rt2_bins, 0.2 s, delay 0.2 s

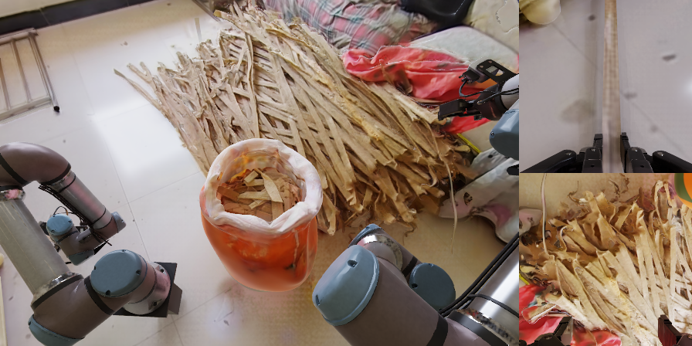R 379 -442 745, 51 1 -86, -4 100 -1, 88. L 217 901 32, 6 47 -88, 99 -14 -1, 21. Camera -150 50 1265, 53 0 -85, 5 -100 2

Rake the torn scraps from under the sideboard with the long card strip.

0 128 128 128 128 128 128 0 124 137 128 128 128 127 255
